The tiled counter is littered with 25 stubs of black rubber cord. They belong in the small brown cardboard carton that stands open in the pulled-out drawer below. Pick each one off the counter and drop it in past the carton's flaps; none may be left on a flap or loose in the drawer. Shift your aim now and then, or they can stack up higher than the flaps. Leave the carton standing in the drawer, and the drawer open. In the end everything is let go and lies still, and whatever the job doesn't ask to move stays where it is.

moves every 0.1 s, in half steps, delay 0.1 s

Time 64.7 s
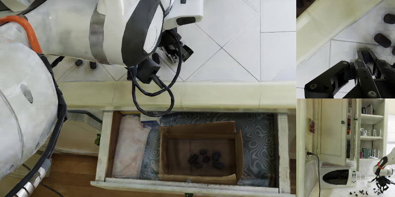C566 R468675331500600500430500571016e441550231

R504440483500500500484
R508416465500498502490
R523416413500492502490
R535426365501488504490
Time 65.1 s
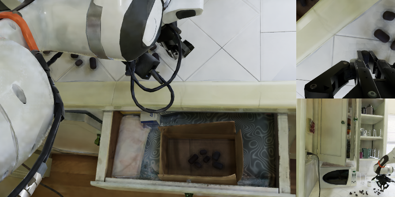C566 R470669331502600499429502571016e442548228

R541458318501480504490
R541484292501474506490
R535526293504468507490
R529560305506466509490
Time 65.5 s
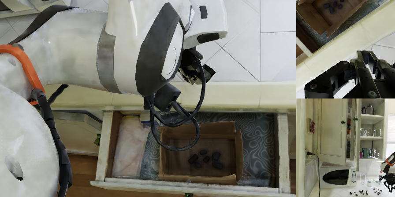C566 R480663310503600496425505566016e446539214

R515608343508468508490
R507642379508470506490
R499654424507476505490
R497654458507482503490
